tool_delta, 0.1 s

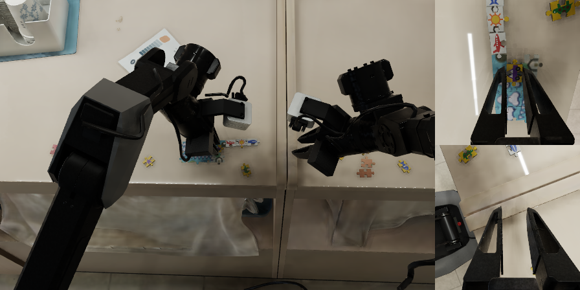R 78 806 391, -59 76 26, 41 0 91, 20. L -76 840 416, 27 96 -1, -5 0 -100, 14. Camera 862, -8 89 44, 100 8 0

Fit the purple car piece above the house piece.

R500500500500500500499 L501501504500500500496
